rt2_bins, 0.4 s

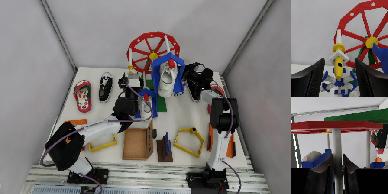R 554 -135 249, 60 79 11, -5 17 -98, 14. L 398 104 353, 94 8 34, 10 -100 -2, 55. Camera -127 33 931, 57 0 -82, 3 -100 3

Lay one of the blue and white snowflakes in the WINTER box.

0 128 128 128 128 128 128 255 128 128 128 128 128 128 93
